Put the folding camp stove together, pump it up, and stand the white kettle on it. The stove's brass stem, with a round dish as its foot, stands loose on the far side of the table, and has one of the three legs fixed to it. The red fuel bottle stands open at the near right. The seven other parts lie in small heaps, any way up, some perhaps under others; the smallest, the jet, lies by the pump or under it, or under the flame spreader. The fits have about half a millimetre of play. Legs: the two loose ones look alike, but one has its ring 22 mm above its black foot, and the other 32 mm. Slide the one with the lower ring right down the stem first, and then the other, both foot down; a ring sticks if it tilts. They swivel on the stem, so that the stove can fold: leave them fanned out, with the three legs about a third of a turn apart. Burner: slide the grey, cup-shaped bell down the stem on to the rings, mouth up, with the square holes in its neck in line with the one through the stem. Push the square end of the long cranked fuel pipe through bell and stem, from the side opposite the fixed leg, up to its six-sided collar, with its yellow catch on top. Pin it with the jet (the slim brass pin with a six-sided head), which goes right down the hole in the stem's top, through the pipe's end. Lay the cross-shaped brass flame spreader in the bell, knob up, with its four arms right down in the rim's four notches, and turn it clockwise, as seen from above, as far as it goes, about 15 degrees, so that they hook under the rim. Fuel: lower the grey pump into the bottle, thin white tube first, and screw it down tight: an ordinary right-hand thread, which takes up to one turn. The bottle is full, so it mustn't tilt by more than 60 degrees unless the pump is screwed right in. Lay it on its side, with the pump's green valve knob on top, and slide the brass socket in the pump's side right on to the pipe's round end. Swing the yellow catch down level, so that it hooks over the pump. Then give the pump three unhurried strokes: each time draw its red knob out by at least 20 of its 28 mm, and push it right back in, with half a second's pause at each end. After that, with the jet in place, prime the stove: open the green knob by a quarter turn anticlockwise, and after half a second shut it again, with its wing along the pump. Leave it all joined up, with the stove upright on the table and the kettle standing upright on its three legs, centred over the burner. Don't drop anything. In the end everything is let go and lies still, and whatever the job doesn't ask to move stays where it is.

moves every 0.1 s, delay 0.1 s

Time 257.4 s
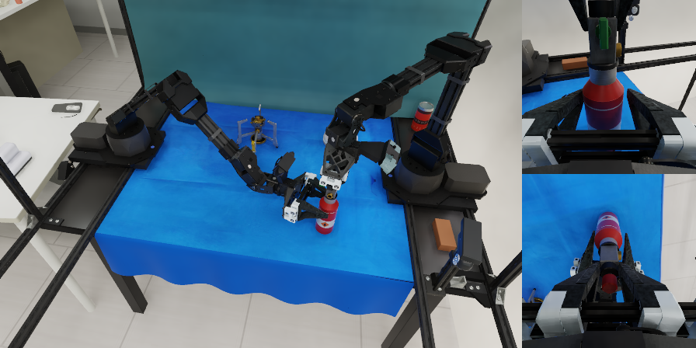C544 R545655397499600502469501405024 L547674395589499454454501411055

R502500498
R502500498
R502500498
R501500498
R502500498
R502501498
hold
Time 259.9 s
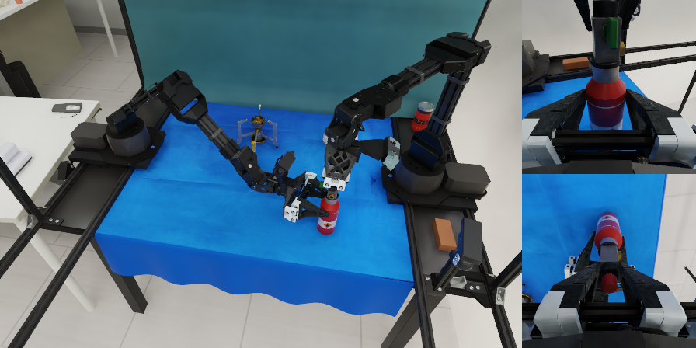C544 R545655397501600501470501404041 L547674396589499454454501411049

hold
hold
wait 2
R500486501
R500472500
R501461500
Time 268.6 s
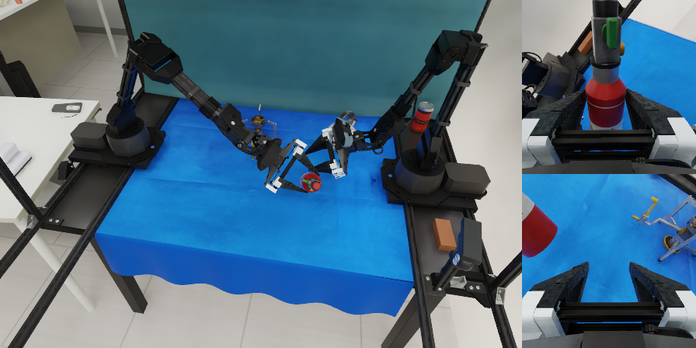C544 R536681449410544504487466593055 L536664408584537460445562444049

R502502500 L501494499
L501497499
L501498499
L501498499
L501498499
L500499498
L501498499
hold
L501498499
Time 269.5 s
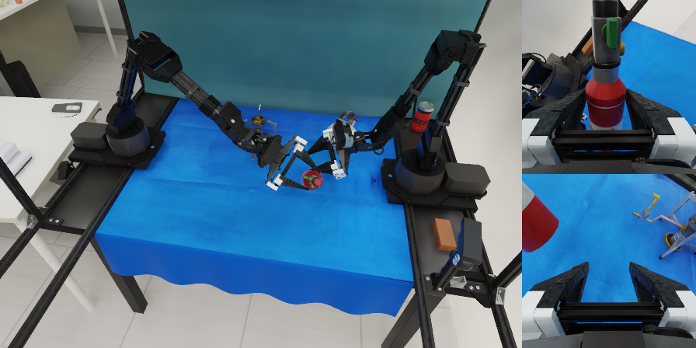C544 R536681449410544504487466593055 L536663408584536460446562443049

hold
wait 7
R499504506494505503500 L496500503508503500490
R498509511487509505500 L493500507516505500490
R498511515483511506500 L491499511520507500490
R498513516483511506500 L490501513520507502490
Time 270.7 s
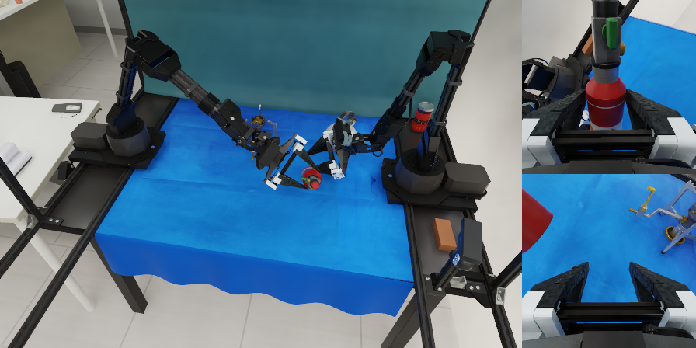C544 R536684452409541506498479598055 L535661409582541461444571456049

R497512515483511507500 L490504515521507502490
R497511514483511508500 L490506516522508502490
R496505509490506506500 L490506517521508503490
R497501505496503503500 L488507516521508503490
R497498501 L488507515520509504490
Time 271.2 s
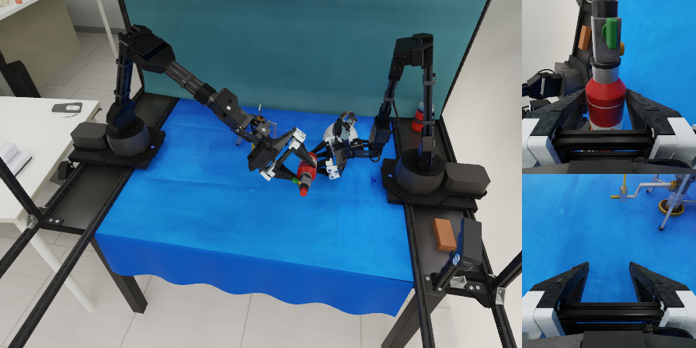C544 R536689457408537511512500599055 L531661414577554467440579489049

R496497500 L489508516520509504490
R497497500 L489509516519509505490
R497497500 L490506515519509504490
R497498499 L491505515518510504490
R498499500 L491503513518511504490
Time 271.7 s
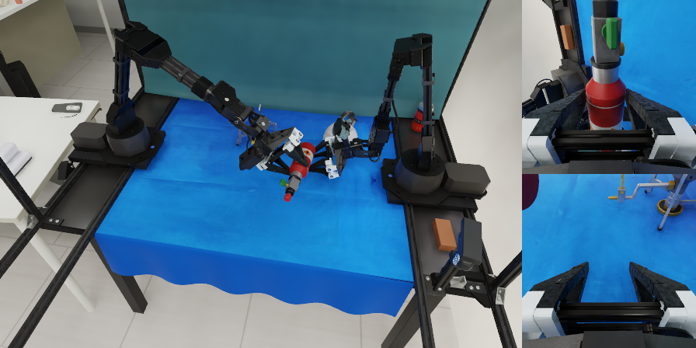C544 R536689457408536511512501599055 L526663419569567473438574524049

R498498499 L492503514518511504490
L492504514518511505490
L492504515517512505490
R499498499 L491505514517513505490
L492505515517512506490
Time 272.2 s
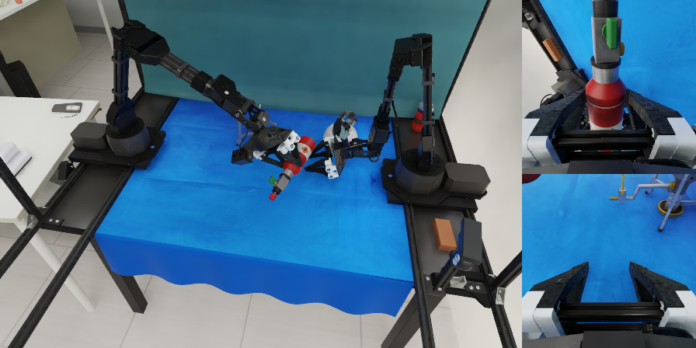C544 R535689457407536511512501599055 L522664424560577480442560555049

L492505515517512506490
L491507514516513507490
L491507515516513507490
L491509515515513508490
L491511515516514509490
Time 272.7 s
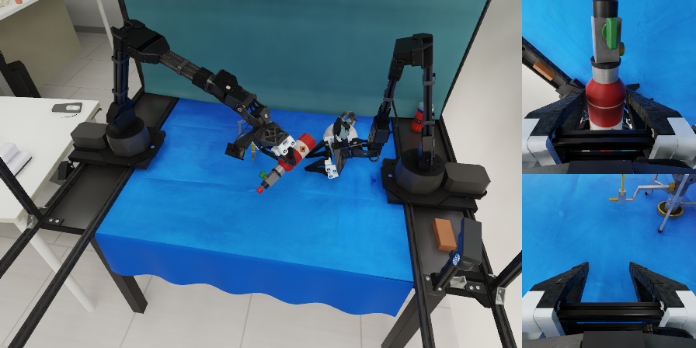C544 R535688457407536511512501599055 L519665429550586488453539579049

L490513514516514510490
L490516516515514511490
L489520516515515512490
L489523516515514513490
L488526516514514514490
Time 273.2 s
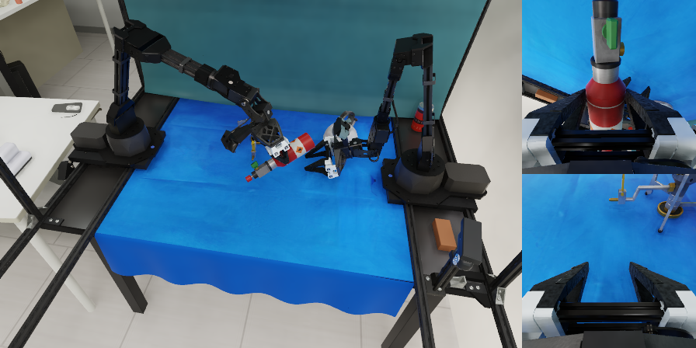C544 R535688457407536511512501599055 L515665433538592497471515594049

L488527516514515514490
L488527517514515515490
L487529518513514516490
L487531518513513517490
L486534518512514518490
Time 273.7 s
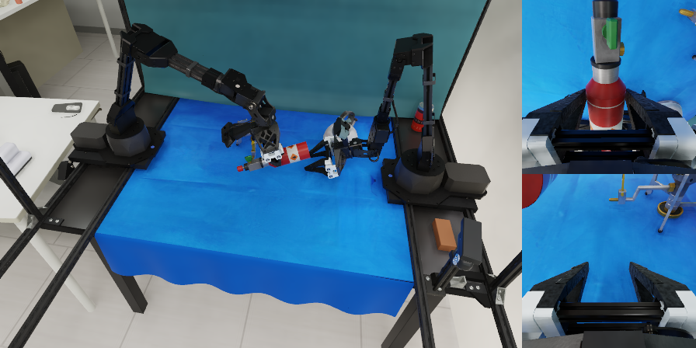C544 R535688457407536511512501599055 L511671438522597507493495600049

L486540519511512519490
L486543518510510519490
L487538516508507516490
L491532517506504511490
L493528517504501508490
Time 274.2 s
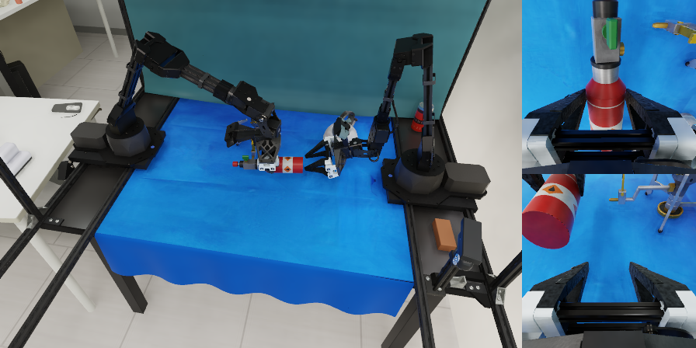C544 R535688457407536511512501599055 L508682443506599515510485598049

L494527518503500506490
L494525517503500506490
L491526516503500506490
L490525514503500507490
L489525513503500507490
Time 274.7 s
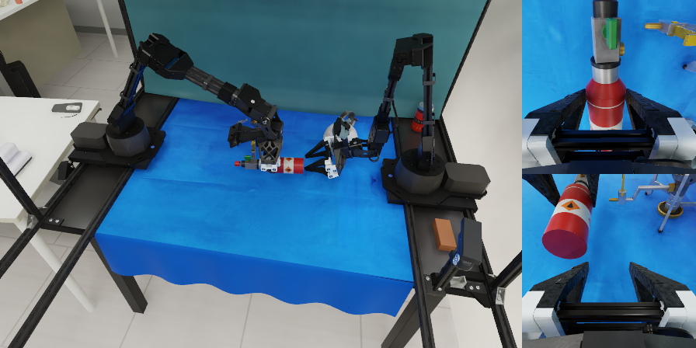C544 R535688457407536511512501599055 L509685447506599515510484598049

L489524513503500507490
L489525514503500507490
L489522512503501506490
L489520510503500506490
L489518509503500506490
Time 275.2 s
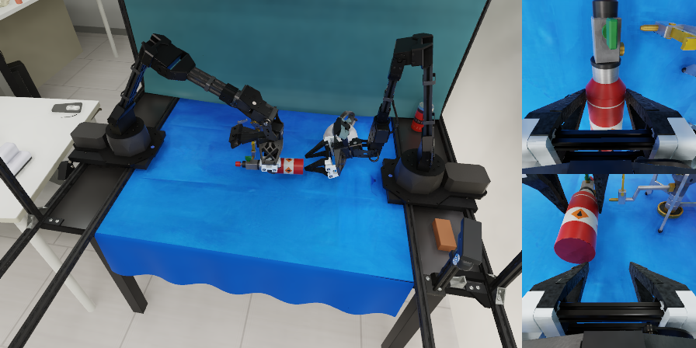C544 R535688457407536511512501599055 L509687449505599516510484598049

L489518508503500506490
L488518507503500506490
L488518507503500507490
L491513506502500505490
L495507503501500503490
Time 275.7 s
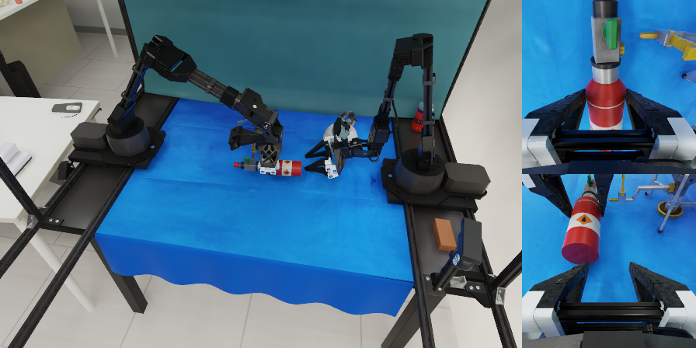C544 R535688457407536511512501599055 L507691450501598517511483598049

L497504502
L498502501
hold
hold
hold
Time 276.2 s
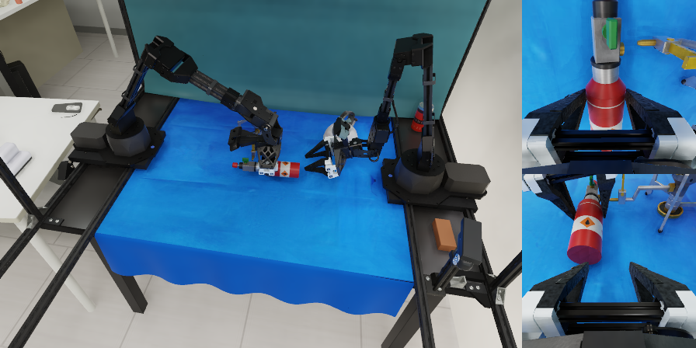C544 R535688457407536511512501599055 L506692451500598518511482598049

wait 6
L500500503
L499501505501500499490
L499502507
L500501507
L500499507501500498490
L499499508
L500499508
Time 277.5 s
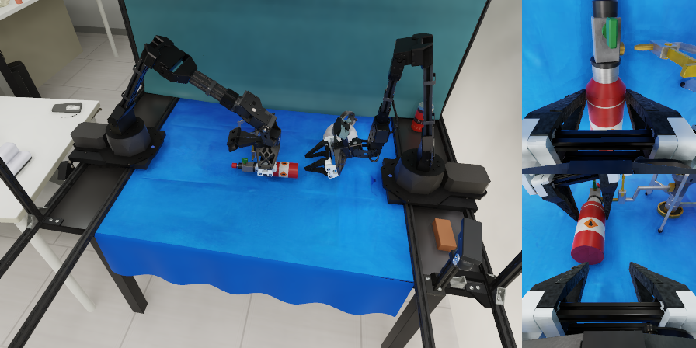C544 R535688457407536511512500599055 L506693452501598519512481597049

L500499507
L500500507
L500499506
L500499506
L500499506
L500499504
L501499502
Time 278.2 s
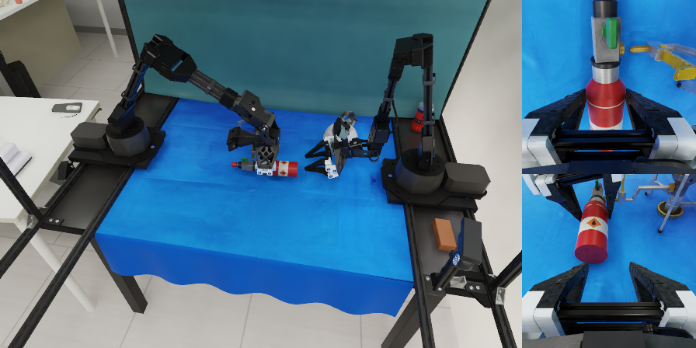C544 R535688457407536511512500599055 L506693454501598520512480597049

hold
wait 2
L501499498
hold
hold
L500499498
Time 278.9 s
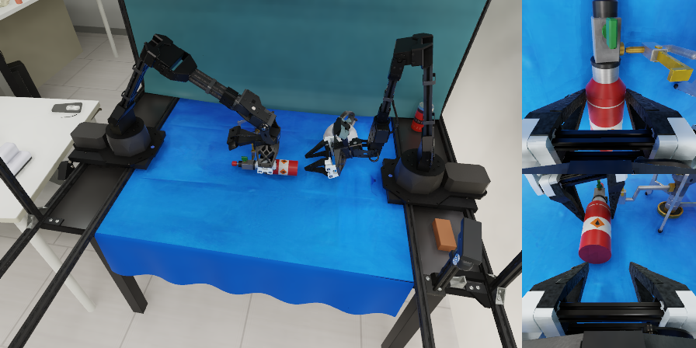C544 R535688457407536511512500599055 L506693455501598520511480597049

L500500496
L499499496
L500500497
L500499497
L500499497
L500499497
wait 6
L501499499
L501499498501500501490
L501499499
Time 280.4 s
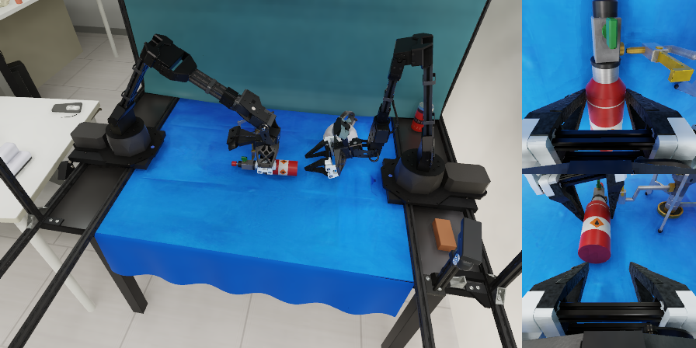C544 R535688457407536511512500599055 L505693454500598520511480597049

L501500500
L501502500
L501503500
L501503500
L500502500
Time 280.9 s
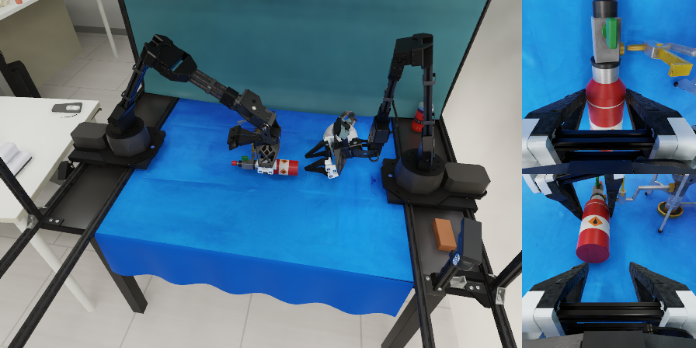C544 R535688457407536511512500599055 L506693454500598521511480597049

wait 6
L500501502
L500501504
L501500505
L501499506
L501499506
L500499508
L500499509
L501499510
L499500509
L499500507
